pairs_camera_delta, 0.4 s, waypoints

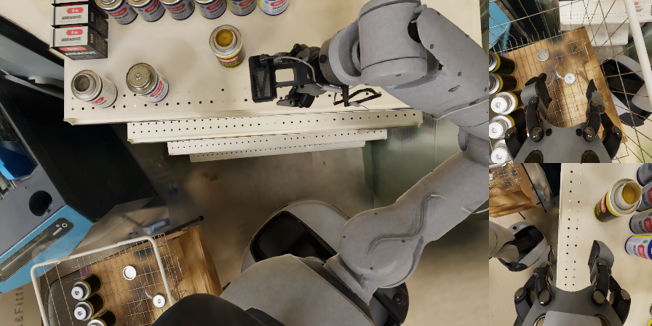R 67 -151 631, -50 2 87, -10 -99 -3, 68. L -318 501 987, 10 -71 70, 99 -1 -15, 68. Camera 715, -13 -5 -99

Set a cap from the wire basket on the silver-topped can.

R: position x=-20 y=+30 z=+22 rotation rx=-0.3 ry=+6.4 rz=-3.5 grip=-1 | L: position x=+15 y=-1 z=+84 rotation rx=-0.1 ry=+0.4 rz=+0.0 grip=-1
